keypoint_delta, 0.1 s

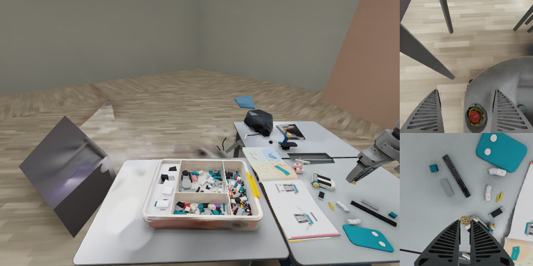R 628 492 474, 0 98 22, -98 5 -21, 22. L -238 797 166, 1 94 35, 100 0 -2, 119. Base. Camera 590, 0 50 86, 100 0 0

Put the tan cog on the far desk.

R526532500498500499507500501 L500500500 B500500500
